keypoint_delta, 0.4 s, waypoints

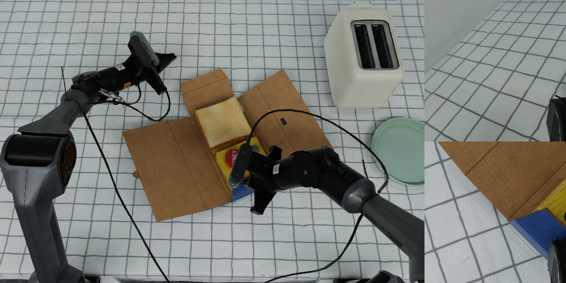R 78 765 228, -41 90 13, 33 2 94, 0. L -107 753 550, 72 35 60, 53 28 -80, 0. Camera 857, 0 92 39, 100 0 0

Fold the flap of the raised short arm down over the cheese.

R494519512496498506496497506 L466575483524510444529521448
